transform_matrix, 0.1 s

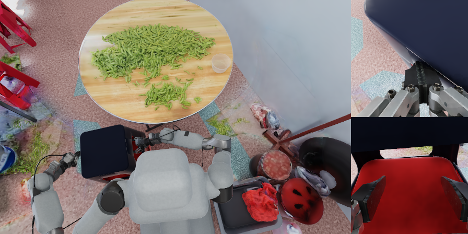R 301 274 620, -7 91 -42, 100 8 0, 70. L 273 543 741, 63 -28 -73, -60 -77 -22, 0. Camera -6 -40 1935, 36 -2 -93, -9 -100 -1
right matrix: -0.034 0.997 -0.072 0.301 0.418 0.080 0.905 0.274 0.908 0.001 -0.419 0.620; gripper: 0.070
left matrix: 0.495 -0.600 0.628 0.273 -0.576 -0.768 -0.279 0.543 0.650 -0.224 -0.726 0.741; gripper: 0.000

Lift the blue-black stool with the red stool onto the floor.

right matrix: -0.034 0.996 -0.077 0.299 0.420 0.084 0.903 0.274 0.907 -0.001 -0.422 0.619
left matrix: 0.502 -0.605 0.618 0.268 -0.576 -0.767 -0.283 0.542 0.645 -0.214 -0.734 0.737
